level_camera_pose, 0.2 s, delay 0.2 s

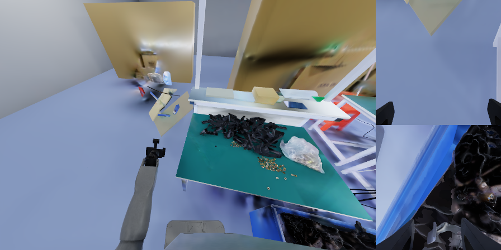R 706 839 -151, -12 96 26, 94 3 33, 44. L -245 734 438, -11 62 78, 99 17 1, 89. Base. Camera 817, 0 72 69, 100 0 0
R676710212488596526594503533044 L439683360489562578599517501089 B500500500

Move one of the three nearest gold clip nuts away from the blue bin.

R675701222492599515593502538041
